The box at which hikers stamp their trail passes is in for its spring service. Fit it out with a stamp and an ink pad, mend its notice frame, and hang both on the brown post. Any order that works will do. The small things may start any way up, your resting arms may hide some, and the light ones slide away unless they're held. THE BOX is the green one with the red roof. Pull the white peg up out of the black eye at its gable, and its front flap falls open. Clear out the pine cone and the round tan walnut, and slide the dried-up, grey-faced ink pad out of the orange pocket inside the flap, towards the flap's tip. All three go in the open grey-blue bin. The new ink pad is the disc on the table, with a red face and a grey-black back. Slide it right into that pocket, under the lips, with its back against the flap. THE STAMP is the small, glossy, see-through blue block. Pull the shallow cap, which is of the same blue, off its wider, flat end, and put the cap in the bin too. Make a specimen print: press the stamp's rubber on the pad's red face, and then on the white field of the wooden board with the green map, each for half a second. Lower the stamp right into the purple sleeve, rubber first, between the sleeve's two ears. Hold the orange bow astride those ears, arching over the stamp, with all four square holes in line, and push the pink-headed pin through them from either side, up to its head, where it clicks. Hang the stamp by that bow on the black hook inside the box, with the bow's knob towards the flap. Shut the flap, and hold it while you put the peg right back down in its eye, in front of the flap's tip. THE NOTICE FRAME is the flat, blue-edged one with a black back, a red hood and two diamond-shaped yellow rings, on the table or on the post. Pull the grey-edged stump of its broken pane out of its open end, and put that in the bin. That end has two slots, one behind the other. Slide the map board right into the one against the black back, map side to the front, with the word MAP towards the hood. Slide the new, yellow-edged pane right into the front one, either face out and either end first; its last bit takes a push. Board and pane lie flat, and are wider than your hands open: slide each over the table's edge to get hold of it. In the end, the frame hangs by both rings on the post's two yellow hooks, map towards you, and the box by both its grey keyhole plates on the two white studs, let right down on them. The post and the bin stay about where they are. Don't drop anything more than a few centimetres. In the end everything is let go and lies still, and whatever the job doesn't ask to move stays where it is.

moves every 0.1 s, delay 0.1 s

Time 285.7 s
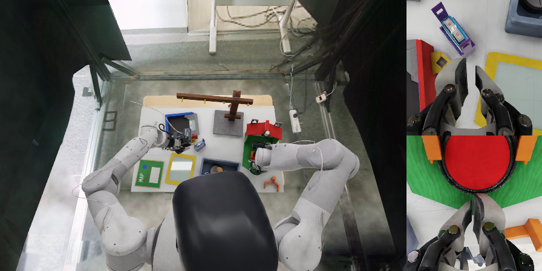C567 R567805332500600506599501485000e600675304 L479795356572570500502498400008e403718291

R500501507 L496507499
R500500500500500500500 L500500500
R500500500 L500500500
hold
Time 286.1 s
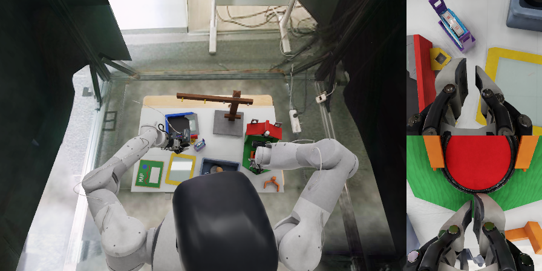C567 R567805333500600506599501486000e599675304 L478797356571570500501498400008e403717292

hold
hold
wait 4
R498501498501500500500 L500502499
R497501496 L500505498
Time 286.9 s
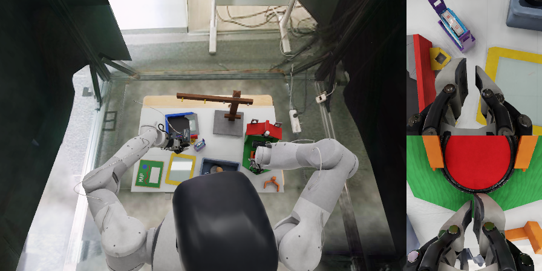C567 R567805333500600506599501485000e599675304 L477797356571570499501498400008e404716293

R496501497501499500500 L500507497500502500492
R497501499 L500508497500502500492e503493508
R499500503 L499504499e501489508
R500500505 L497502500
